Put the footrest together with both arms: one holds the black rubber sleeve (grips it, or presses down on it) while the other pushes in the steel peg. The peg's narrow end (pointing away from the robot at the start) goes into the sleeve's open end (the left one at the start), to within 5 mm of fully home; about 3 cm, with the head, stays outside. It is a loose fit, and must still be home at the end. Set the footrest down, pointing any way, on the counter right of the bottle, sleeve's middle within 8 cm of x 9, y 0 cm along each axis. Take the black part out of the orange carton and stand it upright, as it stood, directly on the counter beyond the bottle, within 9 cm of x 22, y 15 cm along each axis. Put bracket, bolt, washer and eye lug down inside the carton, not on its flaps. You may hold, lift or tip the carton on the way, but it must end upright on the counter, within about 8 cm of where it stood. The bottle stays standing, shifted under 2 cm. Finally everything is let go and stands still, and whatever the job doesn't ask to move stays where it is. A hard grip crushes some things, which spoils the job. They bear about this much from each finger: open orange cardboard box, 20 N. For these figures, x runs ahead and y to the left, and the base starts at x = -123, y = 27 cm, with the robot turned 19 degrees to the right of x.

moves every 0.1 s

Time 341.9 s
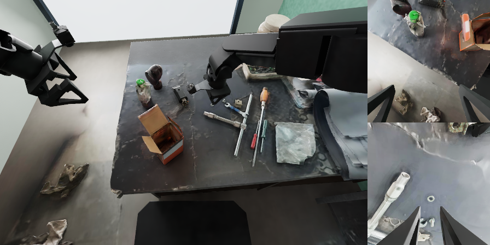C560 R526635349500600500474500597028e571542312 L432584320534591524558500418091e371513252

R498498499
R499499499
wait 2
R501503501
R502508502
R504511503
R505514503
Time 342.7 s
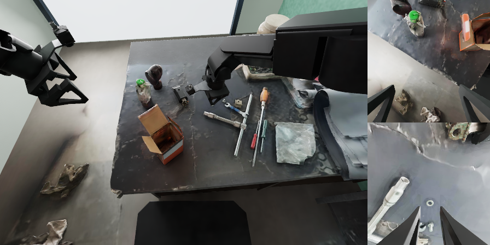C560 R525637349499600500473500596028e570542312 L432584320534591524558500418091e371513252

R507514501
R506512501
R505507502
R504504502
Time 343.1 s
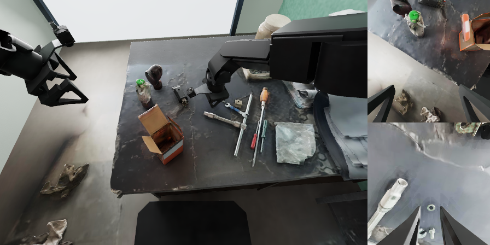C560 R525640349499600500473500596028e569544311 L432584320534591524558500418091e371513252

R503503502
R503503502
R504503502
R504503501
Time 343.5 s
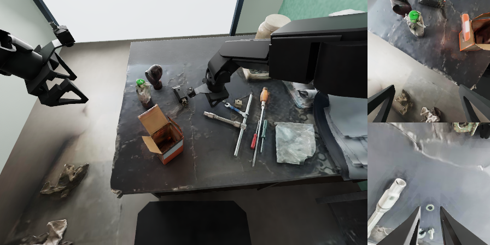C560 R525640349499600500474500596028e569544311 L432584320534591524558500418091e371513252

R503502500
R503501501
R502500501
hold
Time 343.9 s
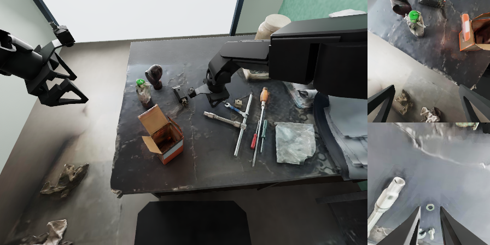C560 R526641350500600500474500597028e569545311 L432584320534591524558500418091e371513252

hold
hold
R500502500
R500504500
R500505500
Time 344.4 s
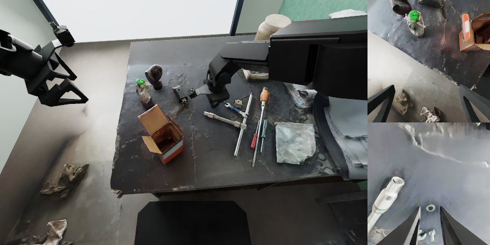C560 R527642349500600500474500597028e568545311 L432584320534591524558500418091e371513252

R499505500
R498505500
R500500500
hold
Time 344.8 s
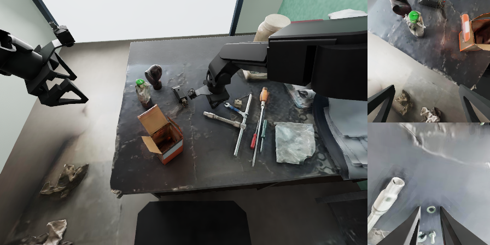C560 R526642349500600499474501596028e568545311 L432584320534591524558500418091e371513252

R500499499
R500499499
R501498498
R501498498
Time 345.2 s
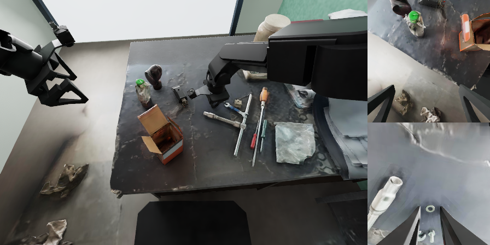C560 R526642350500600500474500597028e568545311 L432584320534591524558500418091e371513252

R498498497
R500500499499500501495
R500502499499500501495
R502502500500500500492
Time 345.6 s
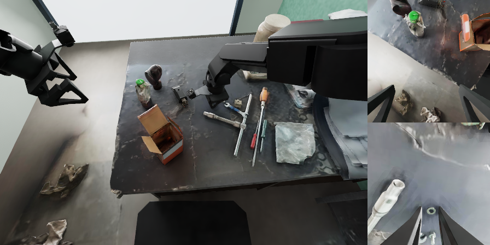C560 R526642349499600500474500596022e568545311 L432584320534591524558500418091e371513252

R502502500500500500492
R502502499500500499492
R502502499500500499492
R501502499500500500494
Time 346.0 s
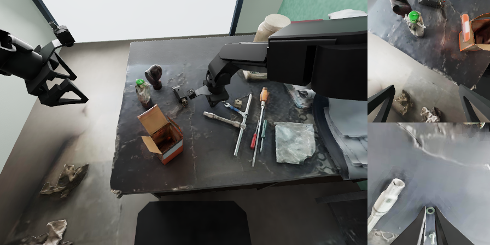C560 R526642349499600499473500596012e568545311 L432584320534591524558500418091e371513252

R501502499500500500495
R502502499500500499495
R502502499500500499495
R502502499500500500506
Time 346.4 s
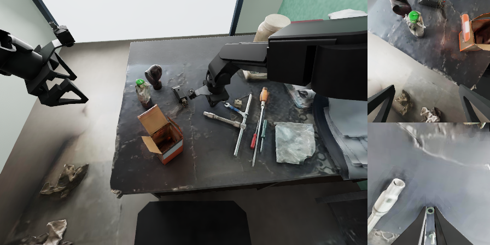C560 R526642349499600499473500596011e568545311 L432584320534591524558500418091e371513252

R501502499
R502502499
R502502499
R502494499
R502486499
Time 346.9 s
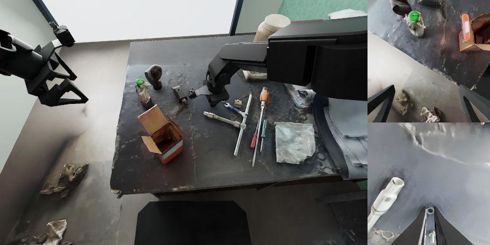C560 R526642349500600499473501596011e568545311 L432584320534591524558500418091e371513252

R494468493499498501500
R491451491500496501500
R477442482502491502500
R463444469502486503500
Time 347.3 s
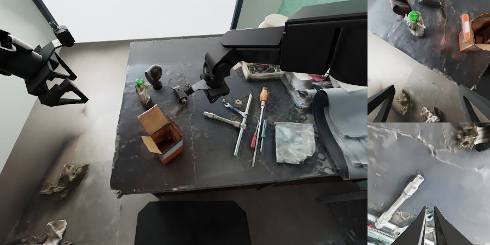C560 R521627343503600499468502595011e573538312 L432584320534591524558500418091e371513252

R455450455500482504500e507481501
R456450455500482503500e500482502
R456448457500483504500
R456446460501483503500
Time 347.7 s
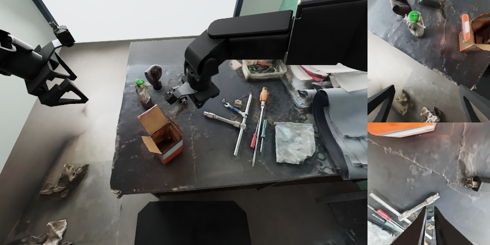C560 R507611326502600498449503586011e572531313 L432584320534591524558500418091e370513252

R451453456501483503500
R452461455502485503500
R458476455500490502500
R461486458501494502500
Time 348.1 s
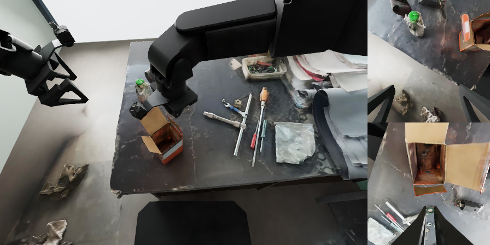C560 R491601310501600499439501579011e562525314 L432584320534591524558500418091e370513252

R471492468501497501500
R480494474499496501500e478486500
R491496487e488486500
R500495497
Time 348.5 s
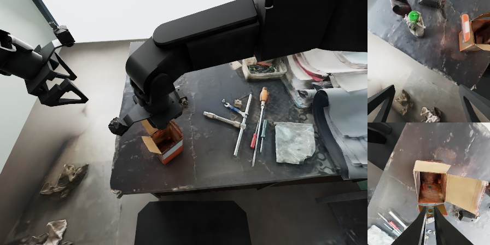C560 R484600302500600498437501577011e554524315 L432584320534591524558500418091e370513252

R501494500
R501495499
R501495499
R500495500
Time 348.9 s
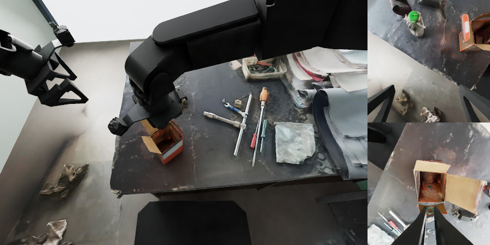C560 R484600302500600499436501577011e554523315 L432584320534591524558500418091e370513252

R500497500
R500498501
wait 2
R500507500
R500515500501501500500
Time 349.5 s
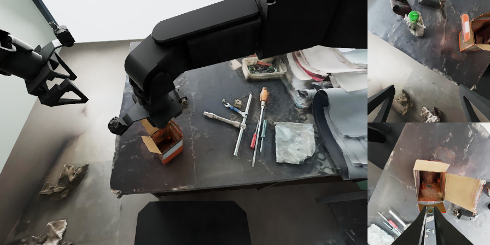C560 R484600302500600500436500577011e554524315 L432584320534591524558500418091e370513252

R501532501
R501547497
R501554497
R499553498
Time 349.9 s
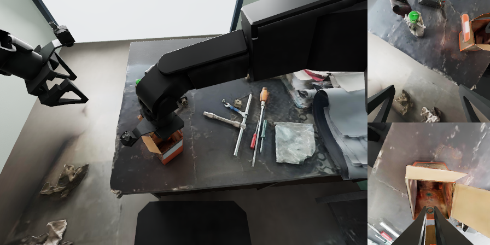C560 R484616302499600501436499577011e553534314 L432584320534591524558500418091e371513252

R498543499
R499533499
R499522501
R499518500e498518496
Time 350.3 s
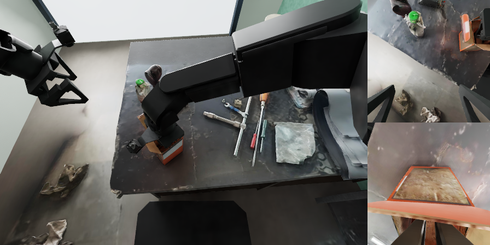C560 R484627302500600500436499577011e551541313 L432584320534591524558500418091e371513252

R499512499500501500514e499514497
R496507498499502501507
R497501501
R498501502
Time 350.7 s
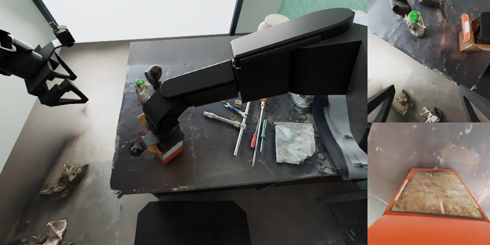C560 R484629301500600500436500577018e551544312 L432584320534591524558500418091e371513252

R498501502
R498501502
R498500502
hold
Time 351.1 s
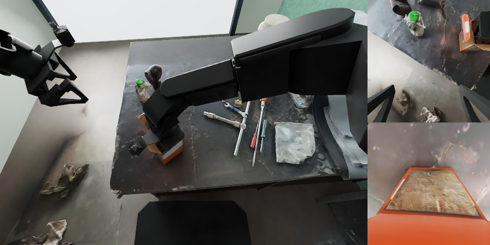C560 R484629302500600500437500578018e551544312 L432584320534591524558500418091e371513252

R498500499
R499500498
R499500498
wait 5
R500492500
R500484500
R500466500
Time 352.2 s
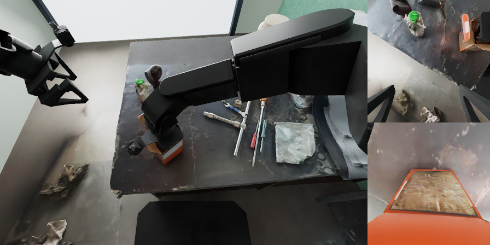C560 R484627301500600499437501578018e551542312 L432584320534591524558500418091e371513252

R500451502
R500440505
R504438504
R512446510502502500500
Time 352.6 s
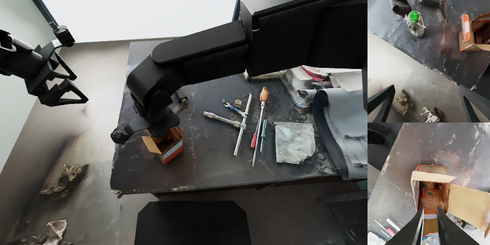C560 R482605301500600499437501577018e554530314 L432584320534591524558500418091e370513252

R516455515502505500500
R532481528501518500500
R543500539501528500500e544486497
R557515545499533499500e550494495
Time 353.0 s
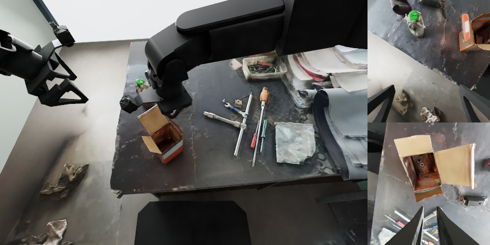C560 R492599311498600500460499592018e566523314 L432584320534591524558500418091e370513252

R560520548500533497500
R559521550500535498500
R559525550499536499500
R560528547499535499500
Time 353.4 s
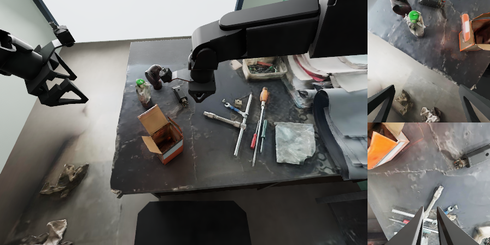C560 R511607330498600501506499600018e580526311 L432584320534591524558500418091e370513252

R561526549499536498500
R558527546499534498504
R555530545500533499500
R543538533499520499500
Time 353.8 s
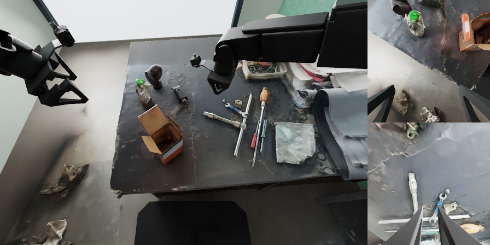C560 R529618347498600500545500589021e587533309 L432584320534591524558500418091e370513252

R535543525499508499500
R526536516500504498500e496524498
R516526510500503497500e495518498
R504510504
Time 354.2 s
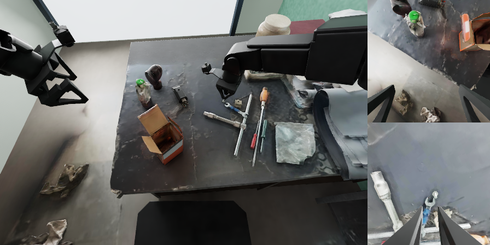C560 R537632352500600499550500587021e586541308 L432584320534591524558500418091e370513252

R501500505
R501497504
R502497504
R501497503
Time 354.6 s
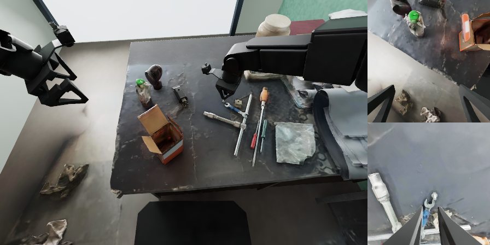C560 R537632352500600500550500586021e586541308 L432584320534591524558500418091e370513252

R501497503
R501497502
R501498502
R501498501
R501498501
R500498501
hold
R500498501
R500498501
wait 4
R503505502
R504512503
R505518503
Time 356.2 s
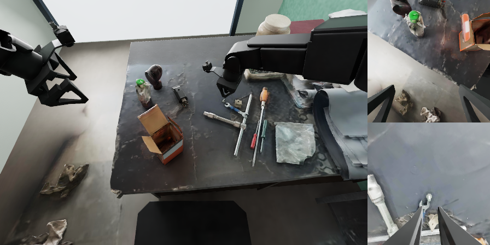C560 R538632355499600501551499586021e585542308 L432584320534591524558500418091e370513252

R503522498
R501522494
R502520493
R503513495
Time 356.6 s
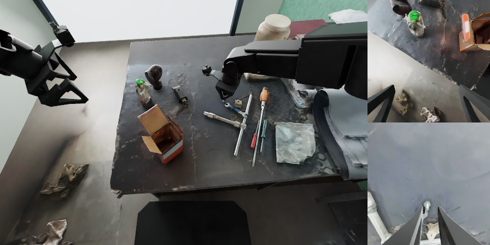C560 R538637355499600501551499586021e583544308 L432584320534591524558500418091e370513252

R503510494
R502508494498499499478
R501507494498499499478
R501508494499500499491
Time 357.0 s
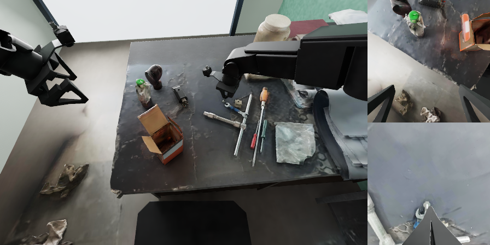C560 R538638355499600501551500586000e582545308 L432584320534591524558500418091e370513252

R500506495
R500503496
R500503496
R500503496
R500503496
R501503497
R501503497
R501503497
R500503497
R501503497
R500503497
R500499497
R500495497
R500493497499500500523
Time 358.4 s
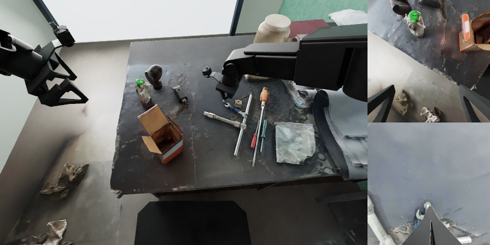C560 R538638355500600501551499586002e582545308 L432584320534591524558500418091e370513252

R501490498499499501523
R500491499500499501518
R502492502
R505492504
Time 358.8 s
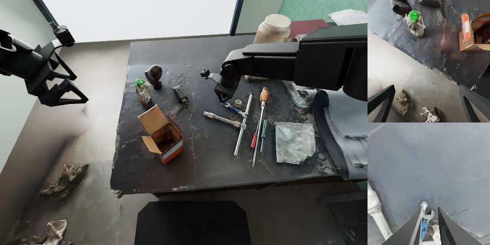C560 R537638353500600499549501587022e582545308 L432584320534591524558500418091e370513252

R505492505
R505492505
R506492505
R505493505
R503493505
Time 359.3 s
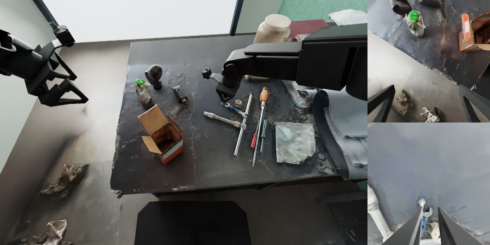C560 R538638353500600500550500587022e583545308 L432584320534591524558500418091e370513252

R500494504
R499497502
hold
hold
R498498497
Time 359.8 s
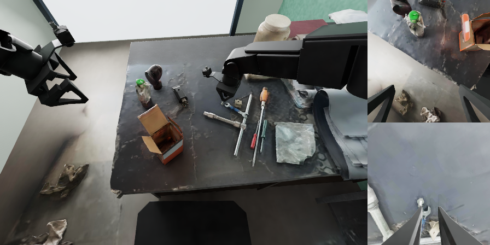C560 R538637353500600500550500587022e583544308 L432584320534591524558500418091e370513252

R495499494
R493499491
R492499491
R495500493
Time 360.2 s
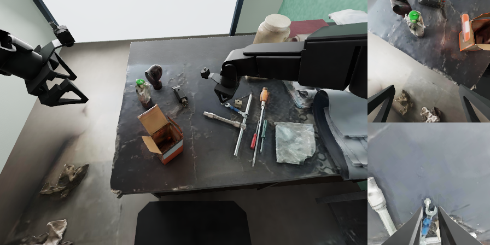C560 R536636351500600500550500587022e584544308 L432584320534591524558500418091e370513252

R498500497
R500505499
R500510499
R501513499
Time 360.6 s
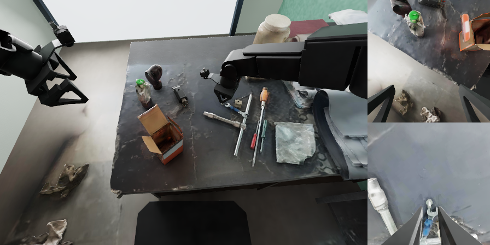C560 R536637351499600501550500587022e584544308 L432584320534591524558500418091e370513252

R500516498
R500513498
R497508498
R495505498
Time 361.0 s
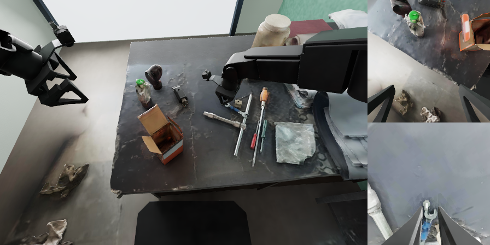C560 R538639351499600500551500586022e584546307 L432584320534591524558500418091e370513252

R494505498
R494505498
R494505498
R496504497
R500503498
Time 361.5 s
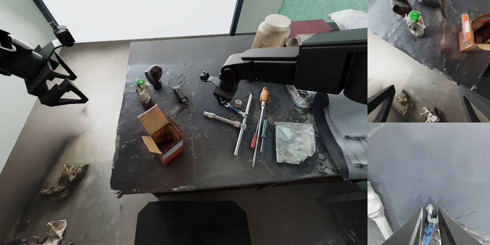C560 R536640351499600500550500586022e583546308 L432584320534591524558500418091e370513252

hold
hold
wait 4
R499500500
R499501500
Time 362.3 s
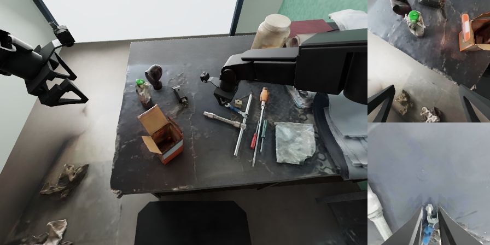C560 R536641351500600500550500586022e583546308 L432584320534591524558500418091e370513252

R500500500500500500495
R500500500500500500495
R500499500500500500490
R500499500500500500491
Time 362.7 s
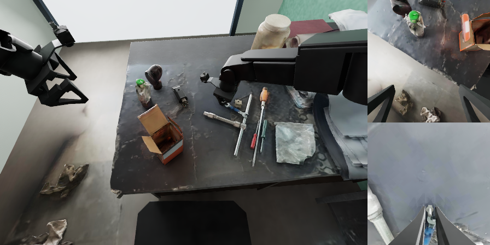C560 R536641351500600500550500586011e583547308 L432584320534591524558500418091e370513252

R500499500500500500493
R500499501500500500495
R500499500500500500495
hold
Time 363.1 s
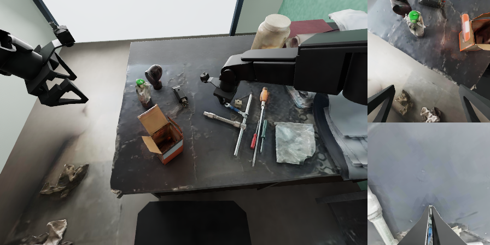C560 R536641351500600500550500586004e583546308 L432584320534591524558500418091e370513252

hold
hold
R499499500500500500505
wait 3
R499492500
R500486500
R496470497500497501500
R492455496501494501500
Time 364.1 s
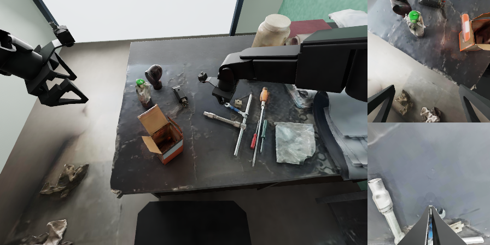C560 R534636348501600499547501588004e584544308 L432584320534591524558500418091e370513252

R481451486502482502500
R468456472501471502500
R459461462500465501500e498482503
R458463460500464501500e492484505
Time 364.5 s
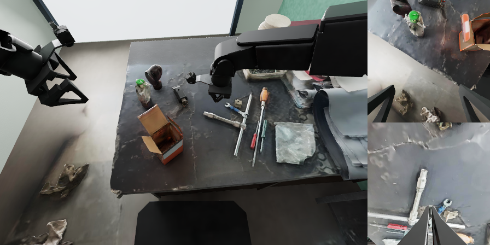C560 R524621337502600499510501600004e585535309 L432584320534591524558500418091e370513252

R450460461500464503500
R448456463501463502500
R451457464502464502500
R454461462501464502500
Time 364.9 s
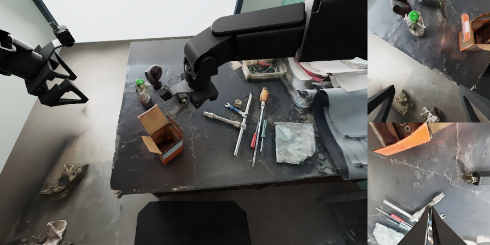C560 R506607321501600498459502591004e575527313 L432584320534591524558500418091e370513252

R457468463501471501500
R456474465502478501500
R458485464500487502500
R461491466500495502500
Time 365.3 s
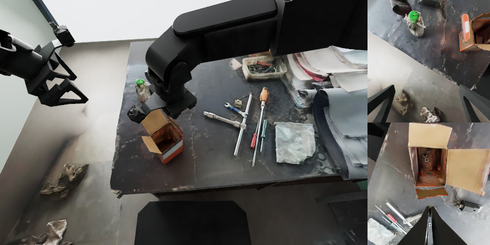C560 R490600308501600500438500578004e561523314 L432584320534591524558500418091e370513252

R473495475
R482497480e480491500
R492498490e489490500
R500497497
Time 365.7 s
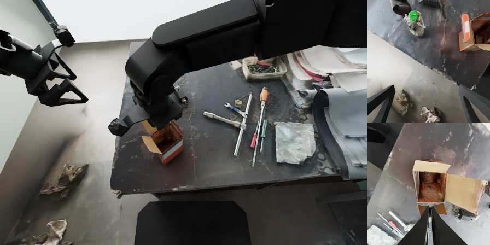C560 R484600302500600500437500577004e554522315 L432584320534591524558500418091e370513252

R500495501
R501496500
R501496500
R501497500
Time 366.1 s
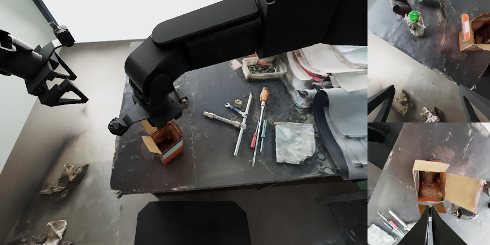C560 R484600302500600500437500577004e554521315 L432584320534591524558500418091e370513252

hold
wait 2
R500507501
R500515500
R501532501500501499500
